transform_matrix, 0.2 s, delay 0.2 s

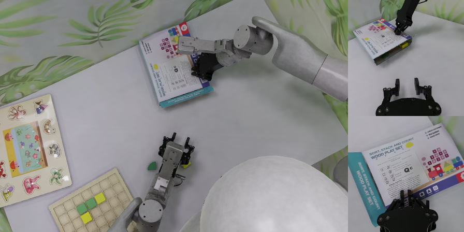R 472 -155 51, 25 45 -86, 89 -45 2, 8. L 301 -16 51, 63 -64 -44, -72 -70 0, 34. Camera 120 92 1124, 23 -11 -97, -44 -90 0
right matrix: 0.376 0.892 0.251 0.472 0.769 -0.452 0.452 -0.155 0.517 0.022 -0.856 0.051; gripper: 0.008
left matrix: 0.308 -0.716 0.626 0.301 -0.316 -0.698 -0.642 -0.016 0.897 0.000 -0.442 0.051; gripper: 0.034

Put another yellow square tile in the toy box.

right matrix: 0.382 0.895 0.231 0.465 0.774 -0.446 0.450 -0.154 0.505 0.007 -0.863 0.043; gripper: 0.010
left matrix: 0.192 -0.894 0.405 0.270 -0.403 -0.448 -0.798 -0.001 0.895 -0.010 -0.446 0.049; gripper: 0.036
